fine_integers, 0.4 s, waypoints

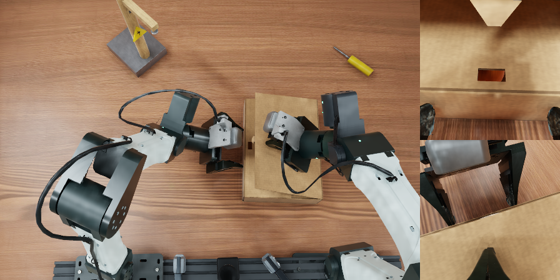R 265 -101 124, 25 69 -68, 94 -34 0, 0. L 282 -29 48, -5 -86 -51, -100 5 1, 80. Camera 20 2 890, 32 4 -95, -1 -100 -5
26546,-10059,12388,-20635,-14555,-8969,0,28202,-2884,4766,15448,-16178,8744,8050

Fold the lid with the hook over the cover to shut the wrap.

26707,-9992,11260,-21147,-14468,-8636,0,28184,-2890,4767,15445,-16179,8741,8048
